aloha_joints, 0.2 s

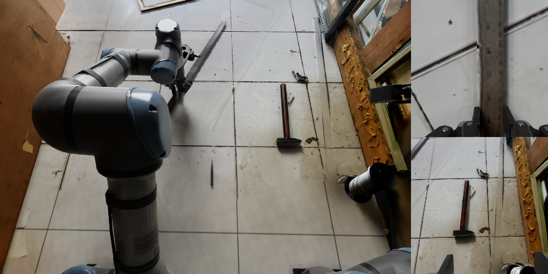R joints -71 -54 -112 -77 80 16, 378 -362 434, 49 -1 -87, 1 -100 1, 88. L joints -92 -130 -83 -58 90 23, 696 150 22, -1 0 -100, -42 -91 0, 29. Camera 41 18 892, 46 1 -89, 2 -100 -1
[-1.602, -2.269, -1.443, -1.013, 1.571, 0.397, 0.33, -1.238, -0.934, -1.950, -1.345, 1.404, 0.278, 1.00]

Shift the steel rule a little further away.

[-1.601, -2.239, -1.426, -1.052, 1.571, 0.397, 0.00, -1.238, -0.934, -1.950, -1.345, 1.404, 0.278, 1.00]
